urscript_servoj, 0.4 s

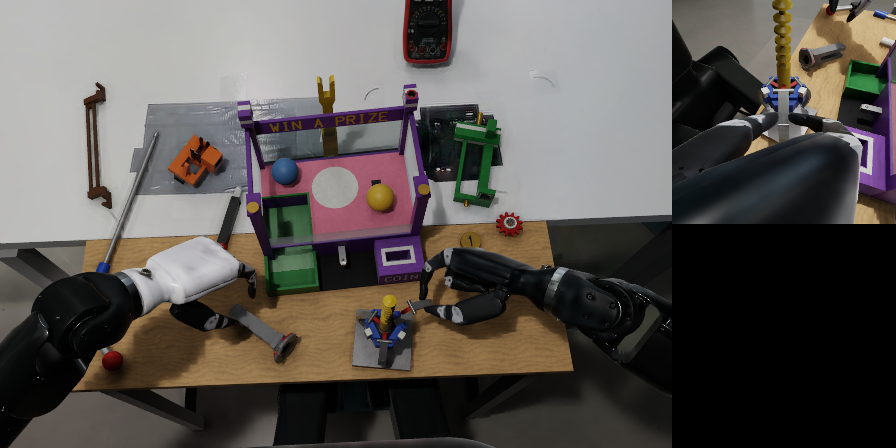R joints -42 -55 52 -12 27 11 14, 369 -103 103, -35 79 -51, 92 39 -2, 9, tips -6 93 166, -6 130 175, -16 97 119, -34 98 119, -51 98 109. L joints -41 46 -29 -20 19 8 -51, 376 131 93, -19 -31 -93, 79 -61 4, 33, tips -14 91 170, -15 149 177, 1 103 122, 22 107 121, 38 110 118. Camera 149 -7 872, 40 1 -92, -3 -100 -3
servoj([-0.7405, -0.9618, 0.9025, -0.2045, 0.4712, 0.1845, 0.2510]) # right
rq_move(231) # right
set_thumb([-0.006, 0.093, 0.166]) # right
set_index([-0.006, 0.130, 0.175]) # right
set_middle([-0.016, 0.097, 0.119]) # right
set_ring([-0.034, 0.098, 0.119]) # right
set_little([-0.051, 0.098, 0.109]) # right
servoj([-0.7076, 0.8073, -0.5115, -0.3465, 0.3367, 0.1425, -0.8950]) # left
rq_move(165) # left
set_thumb([-0.014, 0.091, 0.170]) # left
set_index([-0.015, 0.149, 0.177]) # left
set_middle([0.001, 0.103, 0.122]) # left
set_ring([0.022, 0.107, 0.121]) # left
set_little([0.038, 0.110, 0.118]) # left

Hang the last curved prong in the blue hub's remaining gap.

servoj([-0.7322, -0.9369, 0.9166, -0.2016, 0.4413, 0.1911, 0.2311]) # right
rq_move(255) # right
servoj([-0.7316, 0.8041, -0.5332, -0.3059, 0.3287, 0.1366, -0.9192]) # left
rq_move(150) # left
set_thumb([-0.014, 0.092, 0.170]) # left
set_index([-0.015, 0.148, 0.177]) # left
set_middle([0.001, 0.103, 0.121]) # left
